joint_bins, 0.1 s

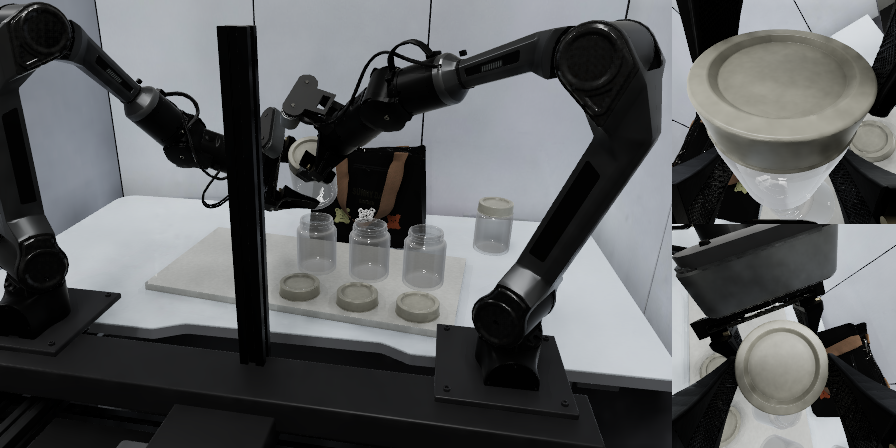R joints 58 73 -47 -44 21 3, 239 -25 265, 60 57 -56, 78 -26 57, 72. L joints -34 92 -42 58 -33 3, 284 -12 207, 37 -85 -37, -79 -8 -61, 74. Camera -576 -188 487, 92 14 -38, 16 -99 1

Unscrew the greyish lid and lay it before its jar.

125 128 125 148 130 100 151 128 128 128 128 128 128 159
